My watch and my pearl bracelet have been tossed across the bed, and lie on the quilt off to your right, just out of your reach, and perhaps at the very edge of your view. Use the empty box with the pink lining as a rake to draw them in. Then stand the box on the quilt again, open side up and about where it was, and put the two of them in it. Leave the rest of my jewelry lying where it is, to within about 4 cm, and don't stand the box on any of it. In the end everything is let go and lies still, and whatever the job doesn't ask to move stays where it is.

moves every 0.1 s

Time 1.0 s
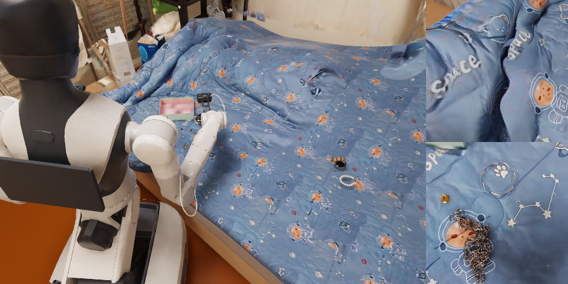C549 R494721488486561578598500517127e470713375 L352708505524528593597501475126e321698369

R498499502500500501500e501500501
R494495507501500504500e505499503
R487490515503499509500e510498506
R481486521504499513500e515497509
R478484524503499516500e519496511
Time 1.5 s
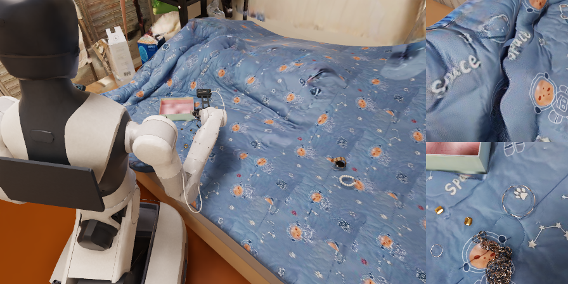C549 R488716494477555580597515518127e474712378 L352708505524528593597501475126e321698369

R476483525501499518500e522494514
R476483526499500520500e525492515
R476485525497501522500e527490516
R480490522493502522500e528488516
R485495519490503522500e530486516
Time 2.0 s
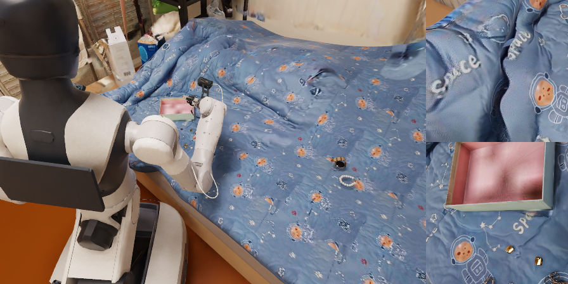C549 R476708506459546578584553513127e488707385 L352708505524528593597501475126e321698369

R491499516487505521500e530483515
R497506512483507520500e529482514
R502509509482508518500e528481513
R508513505480509516500e526480511
R513516501479510514500e524480509
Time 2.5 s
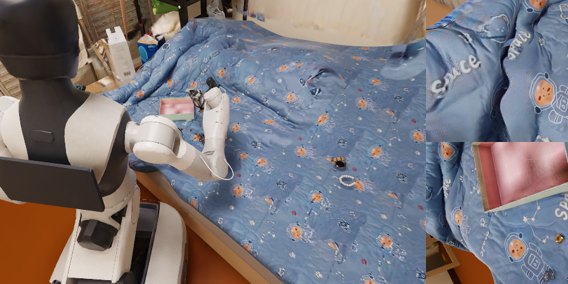C549 R476712510452554569559578480127e501698391 L352708505524528593597501475126e321698369

R517517499480510511500e522480507
R518516496481510509500e519481505
R518514494483509508500e516484503
R516511493487508506500e513487502
R513509495490506504500e509490501
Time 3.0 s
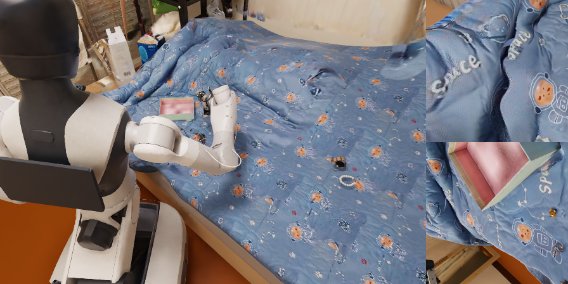C549 R483718508453565559541576450127e510690393 L352708505524528593597501475126e321698369

R507505497494503502500e505494501
R503502499e502497501
hold
hold
hold
hold
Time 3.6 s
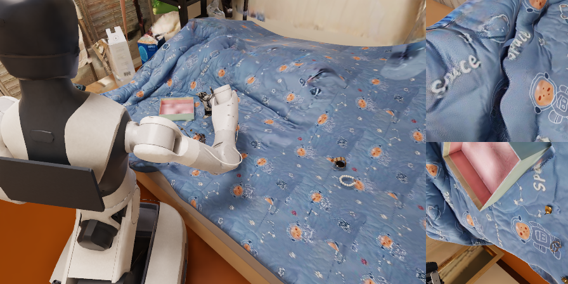C549 R485719507453567557539574445127e511688394 L352708505524528593597501475126e321698369

R497502503494506501500
R493505507488511502500
R487503510488511503500
R489503511488512502500
R491504509487512501500
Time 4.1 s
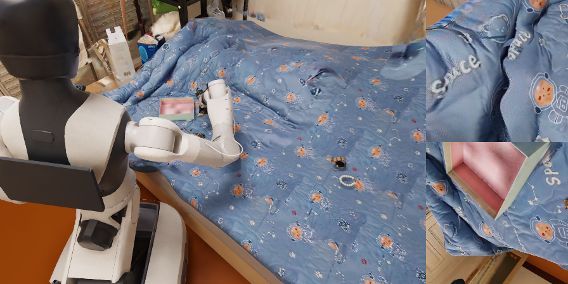C549 R480720512458574552524565428127e512683401 L352708505524528593597501475126e321698369

R497510507483514500500e529436525
R498514506480517500500e518442530
R501514506479518499500e507449534
R501512507479518499500e498458535
R500509509481517499500e491467535
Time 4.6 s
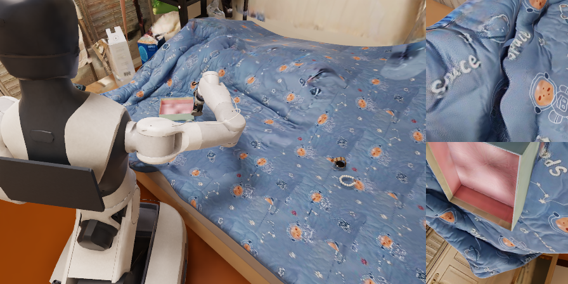C549 R476725515466585539501542409127e517664412 L352708505524528593597501475126e321698369

R499504507489510498500e493478523
R498501507493506498500
R496503506492507501500
R492502507493507501500
R497501504496504500500
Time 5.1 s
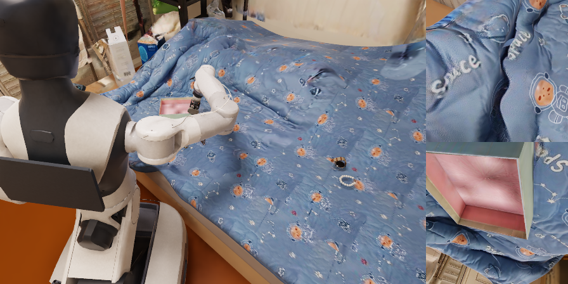C549 R475726518471591530489528405127e512659422 L352708505524528593597501475126e321698369

R496500504497503501500e494487511
R496501504495505501500e492485514
R497501506494506499500
R495502506494506500500
R496501504496503501500
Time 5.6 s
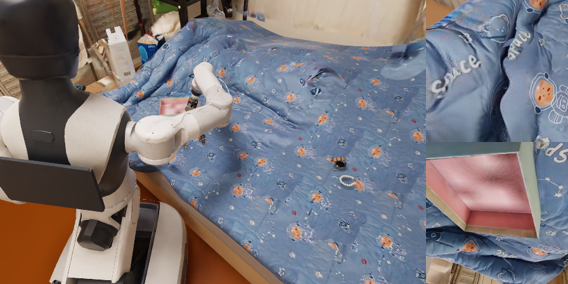C549 R472727519471593523480518404127e508655427 L352708505524528593597501475126e321698369

R499500502
Re499493502
R498499501e500493502
R499499501
R498499501
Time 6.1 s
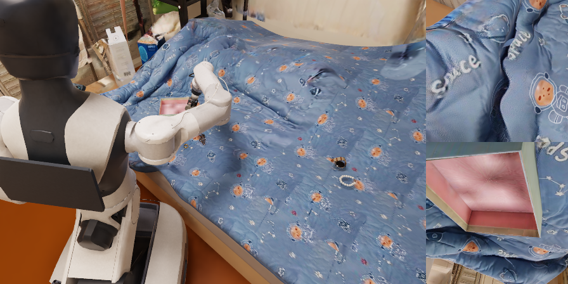C549 R473727520471593523479517404127e507653428 L352708505524528593597501475126e321698369

hold
hold
hold
hold
hold
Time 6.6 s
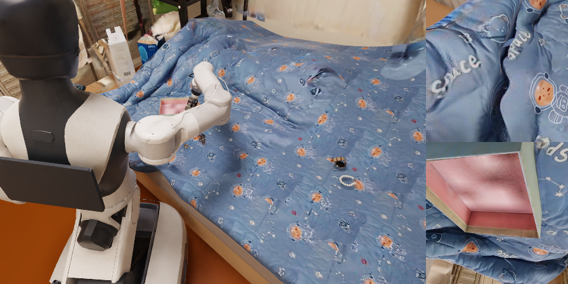C549 R472727520471593523479517404127e507653429 L352708505524528593597501475126e321698369

hold
hold
R494505498500496506460
R489511495500492512460
R494517492500492513460
R499518492500491511460
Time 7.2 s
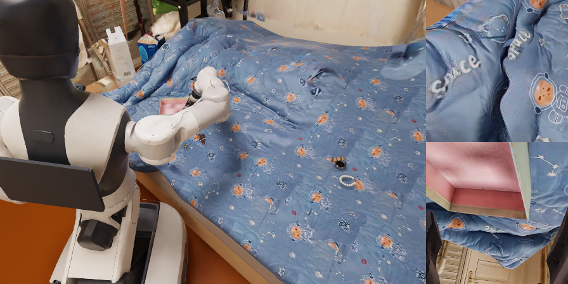C549 R466730518451585520487515402075e505652430 L352708505524528593597501475126e321698369

R498519494500493510464
R499522495499494508479
R500516497499497504493
R502516498499499501500
R500514499500499503500
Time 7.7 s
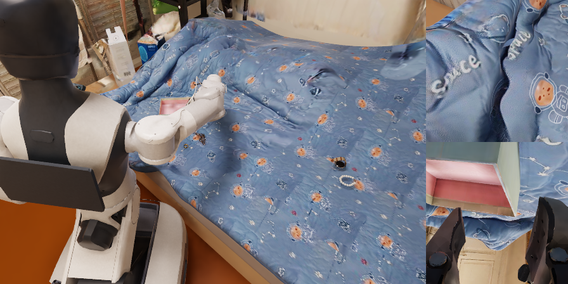C549 R463736517439577516493515401047e499655434 L352708505524528593597501475126e321698369

R501517497e488506506
R503513498500500500500e491502505
R503509499
R503507500500500500500
R501508500
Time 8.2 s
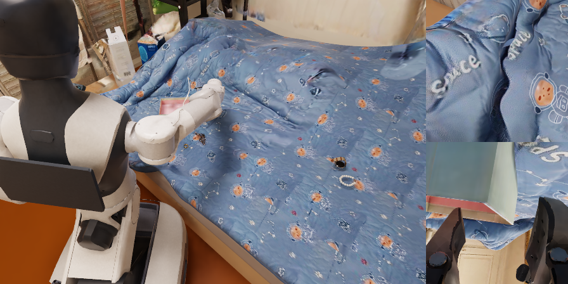C549 R462741517436576516493515401047e495658436 L352708505524528593597501475126e321698369

R503511499
R502511499499500500500
R502508498
R503506498
R504503498
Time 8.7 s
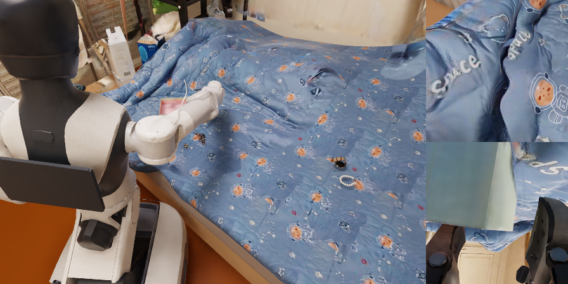C549 R462743517436575515493514401047e492661437 L352708505524528593597501475126e321698369

R503503498
R503503498
R503503498
R502503499
R502501499
Re500496501
hold
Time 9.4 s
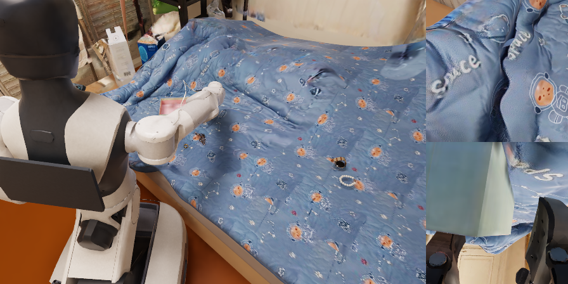C549 R463744516437576515493513401047e492660437 L352708505524528593597501475126e321698369

hold
R498499502
hold
hold
hold
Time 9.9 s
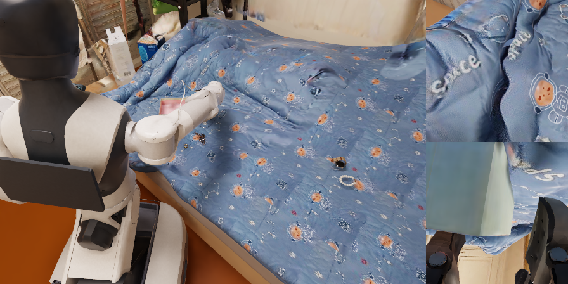C549 R463744516437576515494514401047e492660438 L352708505524528593597501475126e321698369

hold
hold
hold
hold
hold
R500500500500500500460
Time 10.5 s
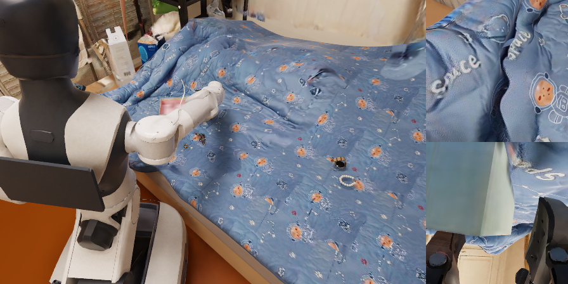C549 R463744516437576515493514401041e492660438 L352708505524528593597501475126e321698369

R500500500500500500460
R500500500500500500466
R500500500500500500486
hold
hold
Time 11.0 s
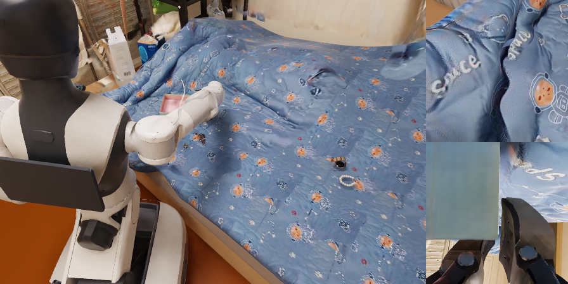C549 R463744516437576515493514401002e493659437 L352708505524528593597501475126e321698369

hold
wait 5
R506480497500500497499
R513460495500500495499
R522447493501500493499
R526451490501500490499
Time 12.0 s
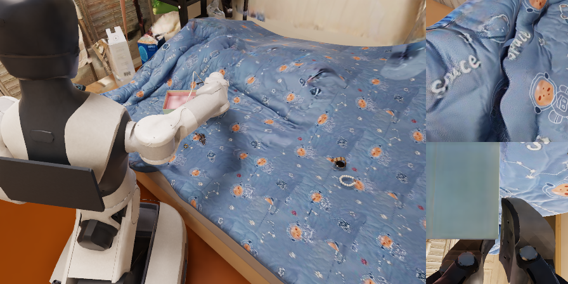C549 R471731513445582514494513401002e503646432 L352708505524528593597501475126e321698369

R531456486500499488499
R534458485500499487499e513449484
R539459485500500485499
R542460484500500484499
R540460484500500485499
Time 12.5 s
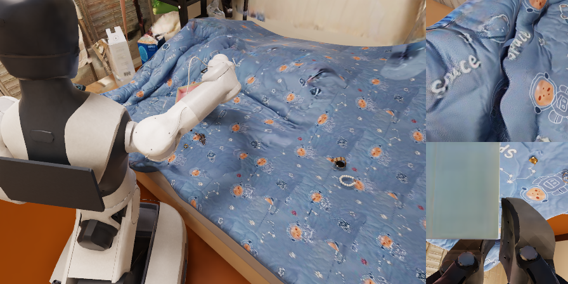C549 R489711505467594513498513401002e509621424 L352708505524528593597501475126e321698369

R540461484500500484499
R540460484500500484499e482451487
R540460484499500484499e478454488
R543460484499500484499
R543461483499500484499
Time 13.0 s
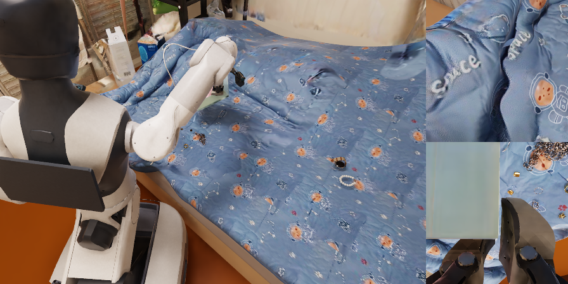C549 R509692497494599512502512401002e501600417 L352708505524528593597501475126e321698369

R542461483500501484499
R541461484500500484499
R541461483499500484499e478475488
R541461483499500484499e478478489
R526476490500500490499
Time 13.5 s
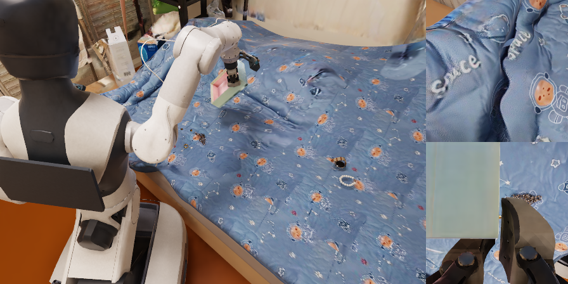C549 R528674489520597511505510401002e492588411 L352708505524528593597501475126e321698369

R509492497500500496499
hold
hold
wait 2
R510504500501501498499e503502501
R536513500502502494499e510509504
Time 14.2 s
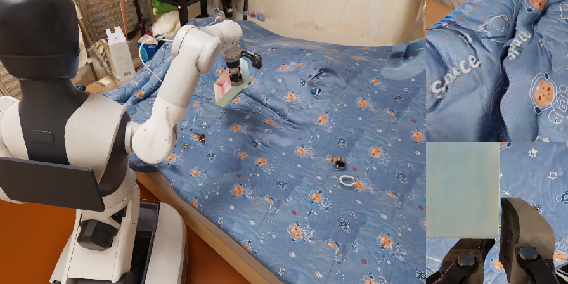C549 R533674489525596512505511401002e492589411 L352708505524528593597501475126e321698369

R568527495503504490499e521519508
R600537486502505484499e529529511
R620543472501506480499e533537511
R631544455499505476499e535542508
R630539438496504473499e535545503
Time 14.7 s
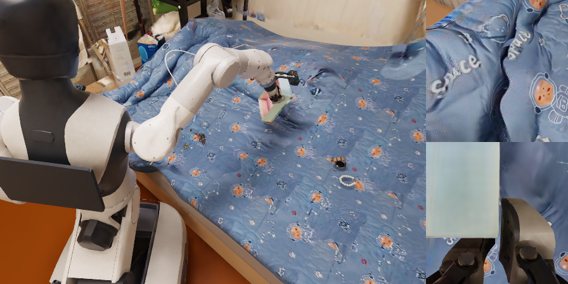C549 R588692477557581513503513401002e506604415 L352708505524528593597501475126e321698369

R620530429495503473499e532545498
R602520427493500475499e528542494
R582510432492498478499e522536492
R558504446493498483499e516527492
R534500466495499490499e510517494
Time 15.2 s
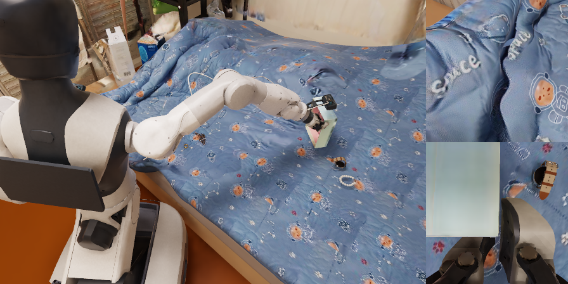C549 R631700447583555507508501400002e518621413 L352708505524528593597501475126e321698369

R513499487498500496499e504507497
R504498498
R502498500
R502499500
hold
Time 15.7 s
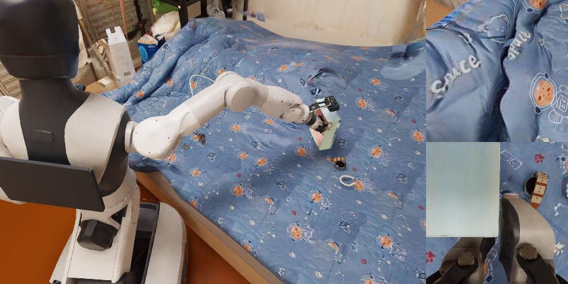C549 R633700445584553507508500400002e519623412 L352708505524528593597501475126e321698369

hold
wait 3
R504493488501500497499
R509486476501500493499
R511485468501500492499
R510486468502500493499
